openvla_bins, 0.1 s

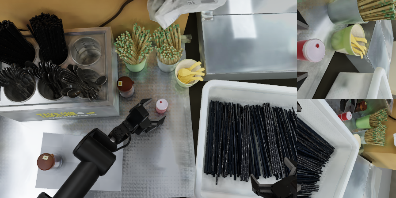R 349 195 890, -33 -59 74, 90 -42 6, 107. L 30 38 1105, 67 -42 60, 63 76 -17, 71. Camera 1159, 0 -22 -98

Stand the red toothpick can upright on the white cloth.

128 128 128 128 128 128 255 133 125 137 128 127 129 161
